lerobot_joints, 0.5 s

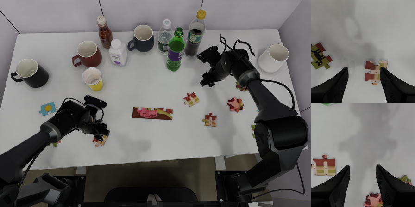R joints 8 104 -76 -2 54 -24, 391 -242 73, 22 4 -97, 54 -84 8, 45. L joints -28 80 -42 3 53 -9, 202 205 35, 4 -1 -100, -40 -92 0, 56. Camera -3 -2 848, 35 -3 -94, -2 -100 2
{"right_j1.pos": 8.4, "right_j2.pos": 103.6, "right_j3.pos": -76.0, "right_j4.pos": -2.0, "right_j5.pos": 54.1, "right_j6.pos": -23.9, "right_grip.pos": 45, "left_j1.pos": -27.9, "left_j2.pos": 79.8, "left_j3.pos": -41.6, "left_j4.pos": 2.9, "left_j5.pos": 52.7, "left_j6.pos": -8.6, "left_grip.pos": 57}

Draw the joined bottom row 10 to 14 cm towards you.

{"right_j1.pos": 18.6, "right_j2.pos": 103.0, "right_j3.pos": -74.1, "right_j4.pos": -2.0, "right_j5.pos": 56.7, "right_j6.pos": -27.9, "right_grip.pos": 51, "left_j1.pos": -34.8, "left_j2.pos": 80.6, "left_j3.pos": -39.5, "left_j4.pos": 2.9, "left_j5.pos": 52.0, "left_j6.pos": -13.5, "left_grip.pos": 57}
